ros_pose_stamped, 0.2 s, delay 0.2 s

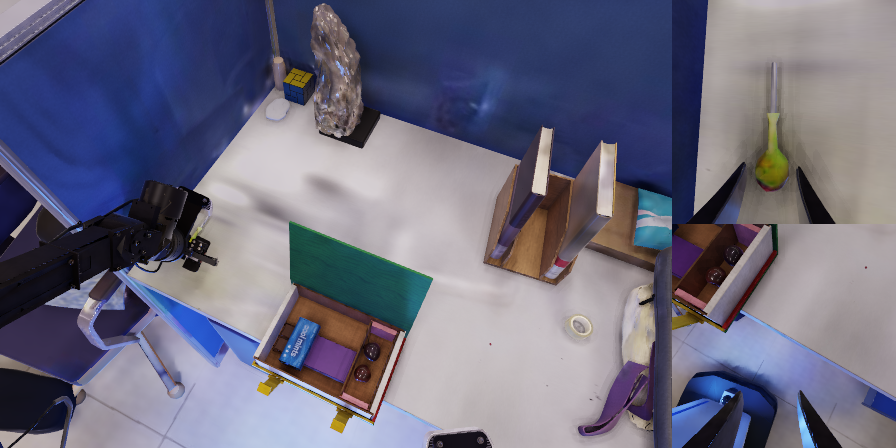R 210 -207 102, 55 19 -82, 33 -95 0, 40. L 473 298 20, 44 14 -89, -12 -97 -21, 38. Camera 166 -77 747, 50 13 -86, 24 -97 0
right_pose: {position: {x: 0.2101, y: -0.2071, z: 0.1022}, orientation: {x: -0.939, y: -0.158, z: -0.300, w: 0.050}}
right_gripper: {position: 0.0405}
left_pose: {position: {x: 0.4733, y: 0.2980, z: 0.0202}, orientation: {x: -0.968, y: 0.081, z: -0.222, w: 0.089}}
left_gripper: {position: 0.0379}

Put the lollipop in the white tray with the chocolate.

right_pose: {position: {x: 0.2100, y: -0.2071, z: 0.1020}, orientation: {x: -0.940, y: -0.158, z: -0.300, w: 0.050}}
right_gripper: {position: 0.0404}
left_pose: {position: {x: 0.4738, y: 0.2984, z: 0.0191}, orientation: {x: -0.968, y: 0.083, z: -0.218, w: 0.088}}
left_gripper: {position: 0.0104}
